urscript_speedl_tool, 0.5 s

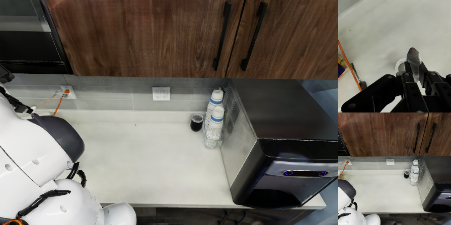R -575 517 563, 27 88 39, 79 3 -62, 16. Camera 1004, 1 68 73, 100 -2 0

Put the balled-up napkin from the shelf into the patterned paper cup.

speedl(in_tool([-0.065, 0.015, 0.132, -0.17, -0.26, 0.32]), a=5)
rq_move(254)
